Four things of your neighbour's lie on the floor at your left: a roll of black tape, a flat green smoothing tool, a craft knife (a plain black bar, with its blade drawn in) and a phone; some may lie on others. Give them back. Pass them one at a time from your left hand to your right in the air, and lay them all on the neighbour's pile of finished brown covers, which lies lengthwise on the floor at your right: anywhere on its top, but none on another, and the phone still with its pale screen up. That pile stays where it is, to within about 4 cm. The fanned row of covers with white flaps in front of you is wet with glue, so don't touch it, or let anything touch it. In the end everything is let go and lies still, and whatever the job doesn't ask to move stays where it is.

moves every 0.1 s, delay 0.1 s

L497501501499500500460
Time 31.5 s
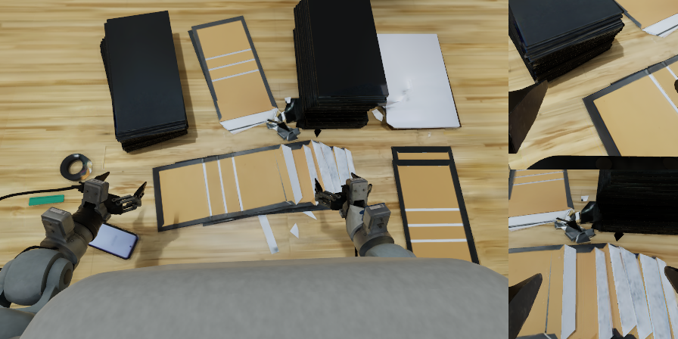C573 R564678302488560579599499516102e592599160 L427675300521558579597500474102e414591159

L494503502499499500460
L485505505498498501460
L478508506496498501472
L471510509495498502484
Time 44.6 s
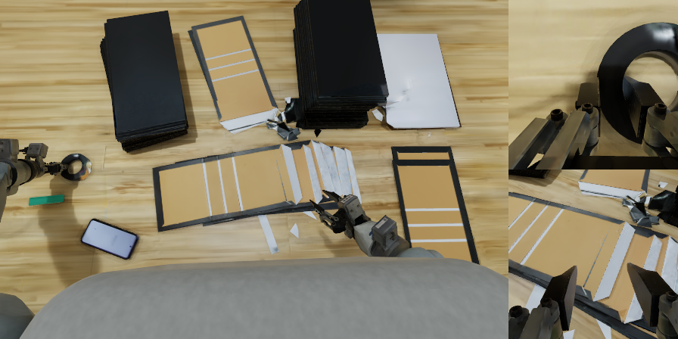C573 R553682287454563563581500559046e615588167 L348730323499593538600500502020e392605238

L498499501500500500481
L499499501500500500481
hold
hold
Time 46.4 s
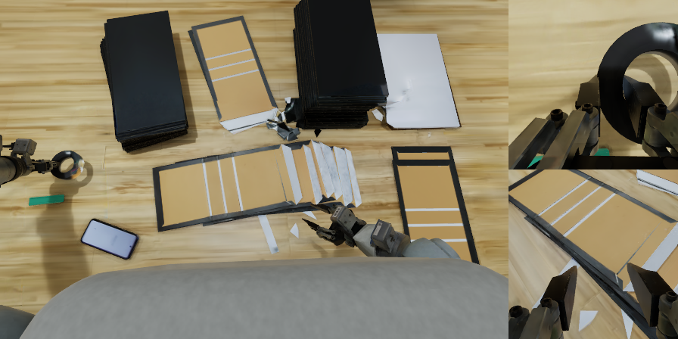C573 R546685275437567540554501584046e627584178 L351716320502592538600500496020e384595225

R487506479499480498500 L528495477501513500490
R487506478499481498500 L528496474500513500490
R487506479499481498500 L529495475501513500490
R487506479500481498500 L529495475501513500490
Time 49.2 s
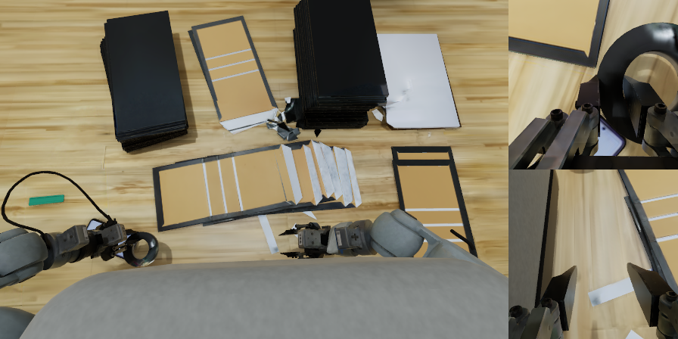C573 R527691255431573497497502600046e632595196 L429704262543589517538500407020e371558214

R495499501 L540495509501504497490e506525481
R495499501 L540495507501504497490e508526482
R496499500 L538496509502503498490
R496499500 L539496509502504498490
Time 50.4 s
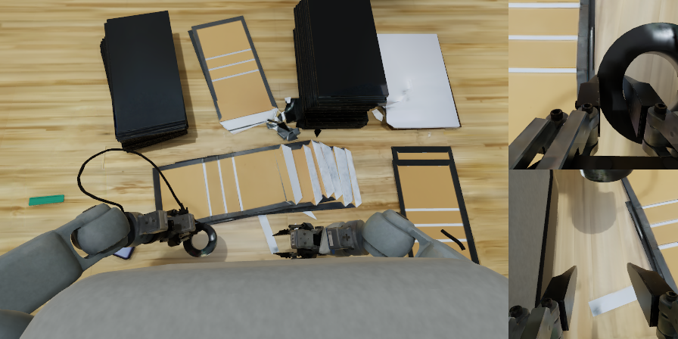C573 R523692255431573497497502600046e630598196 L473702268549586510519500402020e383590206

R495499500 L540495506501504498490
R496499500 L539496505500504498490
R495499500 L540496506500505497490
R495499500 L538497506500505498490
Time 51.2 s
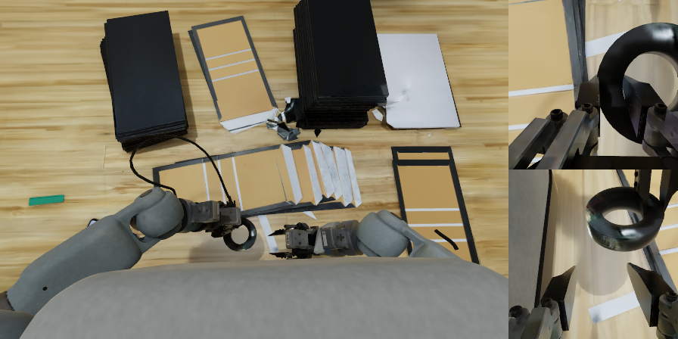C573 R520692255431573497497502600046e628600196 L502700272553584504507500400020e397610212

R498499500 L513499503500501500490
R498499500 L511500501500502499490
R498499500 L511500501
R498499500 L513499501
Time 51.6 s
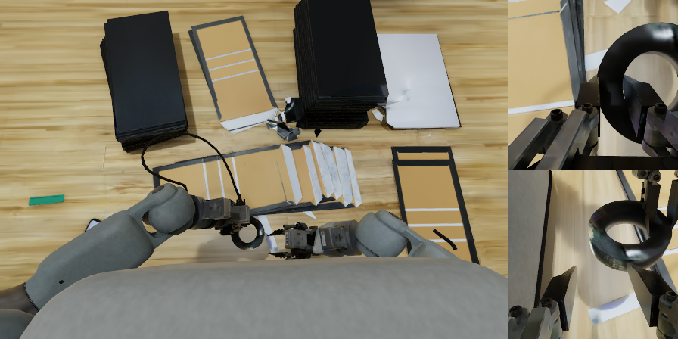C573 R520692254431573497497502600046e628600196 L508700273554584503505500400020e400614214

R498499501 L511499501500501500490e511509498
R498499501 L509499501e511508497
L507499502
L506500501500501499490
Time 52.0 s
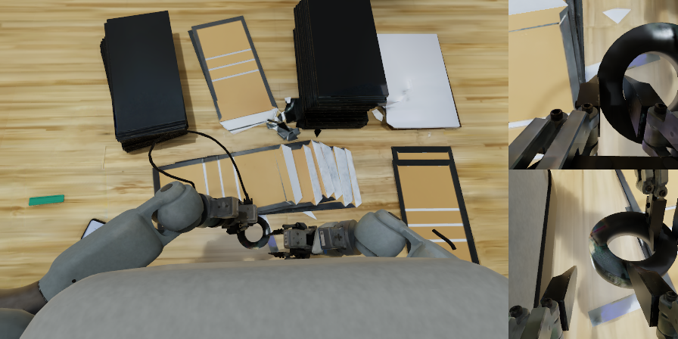C573 R519692255431572497497502600046e628600196 L512700273554584502503500400020e404617214

L507500501
L507499501
L505499500e506504496
L502499499e505503495
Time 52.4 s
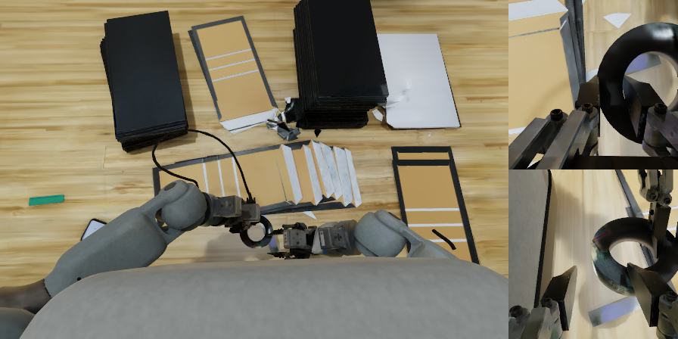C573 R519691255431572497497502600046e628600196 L514700273554584501502500400020e405618215

hold
hold
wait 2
R495504499
R491507499
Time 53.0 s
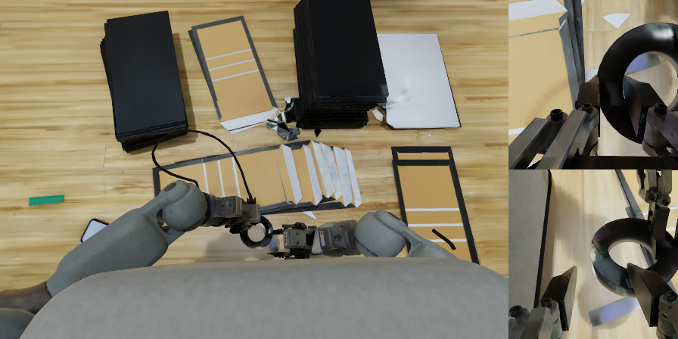C573 R519692255431572497497501600046e627601196 L514700273555584501503500400020e406619214

R487512499
R488514500
R489512499
R494508500
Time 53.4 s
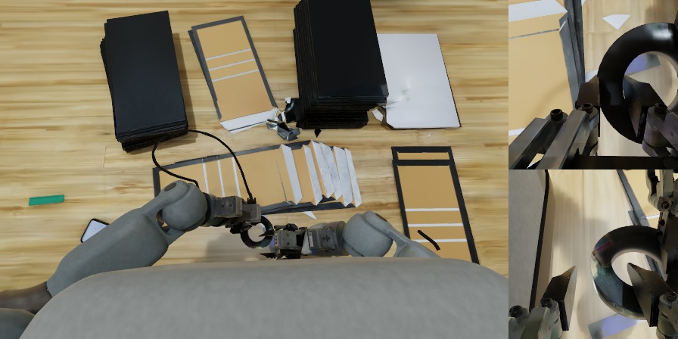C573 R513695254431572497497501600045e623605196 L514700273555584501503500400020e406619214

R495507500
R495508500
R495508500
R496507500
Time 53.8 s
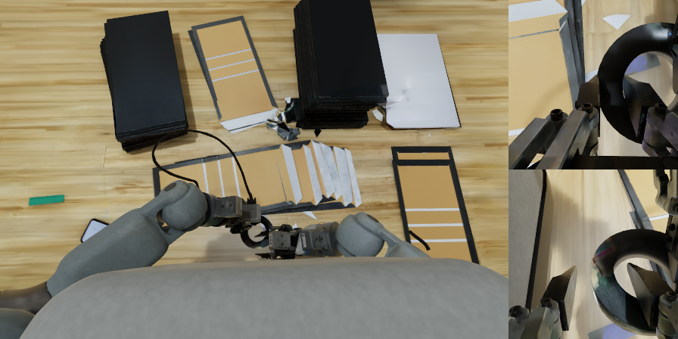C573 R511698254431572497497501600045e621608197 L514700273555584501503500400020e406619214

R498506500
R497505500
R497506500
R498504500
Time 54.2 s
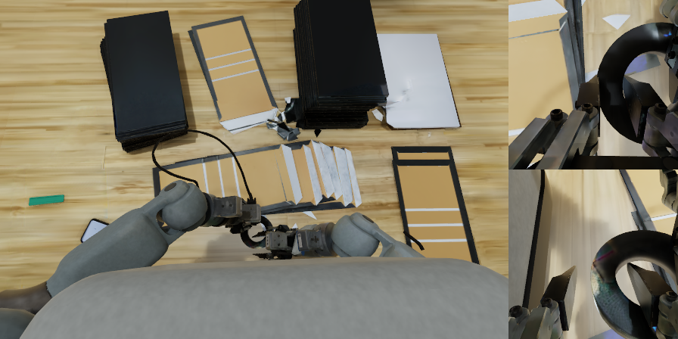C573 R509700254431572497497501600045e619609197 L514700273555584501503500400020e406619214

R500503500
R501502501
hold
hold
R501501500501501500460
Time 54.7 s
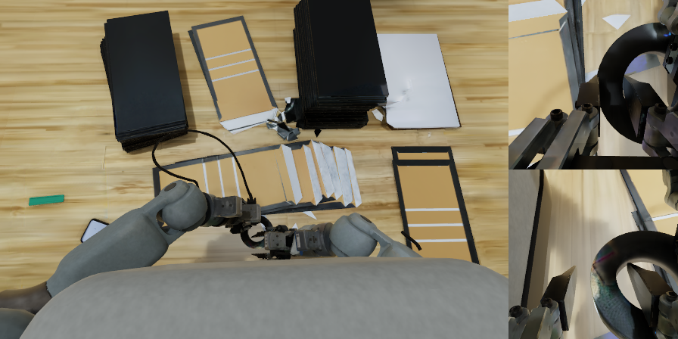C573 R509700254431572497497502600045e619610197 L514700273555584501503500400020e406619214

R501500500501501500460
R501500498500500500467
R500500499500500500476 L500500502
R500500499500500500476 L500500502
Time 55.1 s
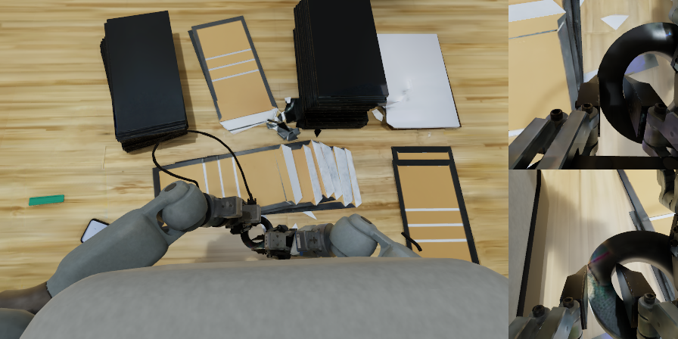C573 R509701255431572498498500600025e619610196 L514700273555584501502500400020e406619214

R500500499500500500476 L500500502
L500500502
L500500502
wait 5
L499500501500500500526
L499500501500500500526
L499500500500500500522
R500500502 L500501496499500500507
R500500503 L500501496
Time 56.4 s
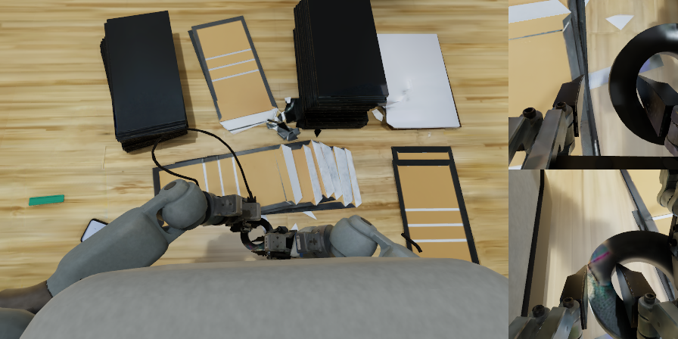C573 R509701253431572497497501600026e619609196 L514700274555584502503501400044e406619214

R500500503 L500501496
R500500503 L500501497
R500500503 L500501498
R500500502 L498498498
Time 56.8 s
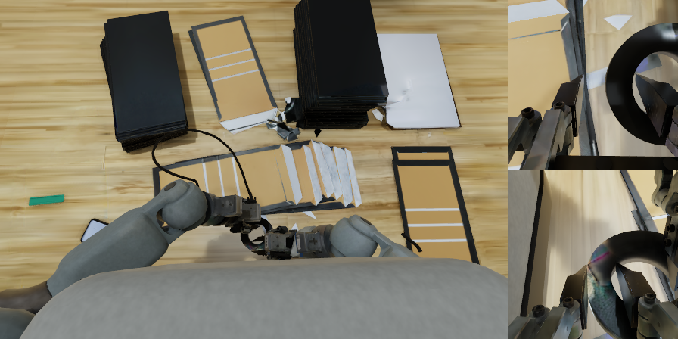C573 R509701254431572498497501600026e619610196 L514700274555584502503500400045e406619214

L496494499
R501500501 L490487500
R502500501 L486482500
R509500500 L481484500501501501500
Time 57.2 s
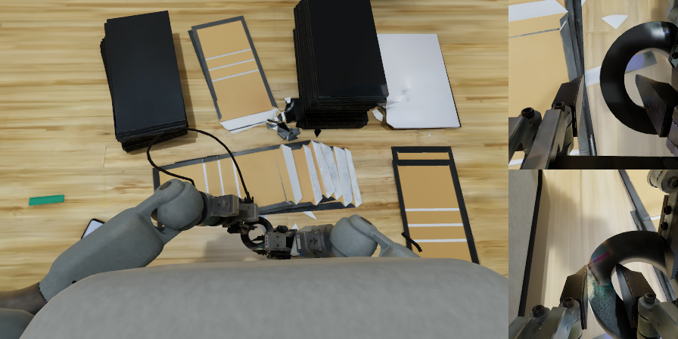C573 R509701254431572498498501600026e619609196 L512697273555584501503499400045e404617213

R516500500 L478486499e489489490
R526501500499502500490 L476493499501502501500e490489489
R532501500499503500490 L475499499500502501500
R538502499500508499490 L473503499500502501500
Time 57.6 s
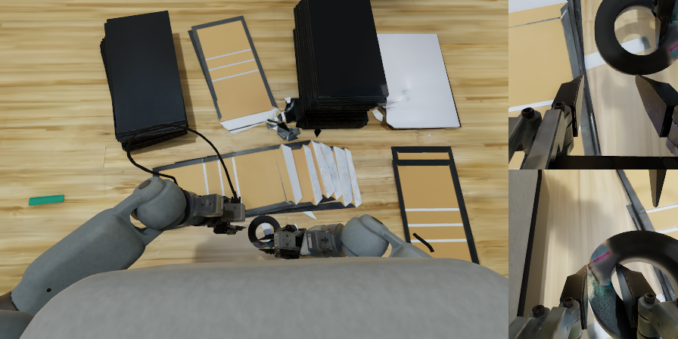C573 R516700255430572499499501600026e623605195 L503693272554584500500500400045e399612210

R537501500500512500490 L472505499500502502500
R536501496499515501490 L472506498500502502500
R537502498499518501490 L473505498500502502500
R539503496499518500490 L472505498500502502500
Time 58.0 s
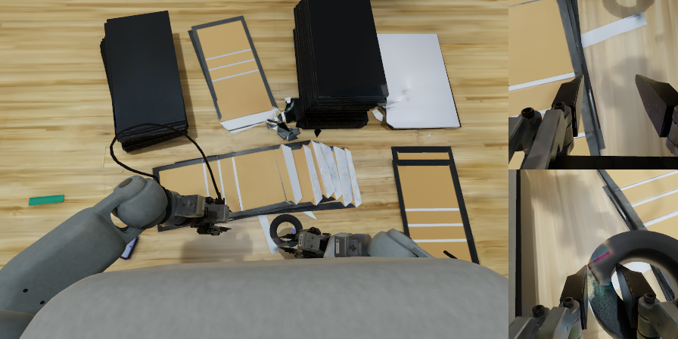C573 R530700256430571513518500598025e628594189 L493694271553585498497500400045e393606209

R538503496499518500490 L472505498500502501500
R538502496499518501490 L472505498500502502500
R538502496500518501490 L471506498501502502500
R538503497500519500490 L473505498501502502500
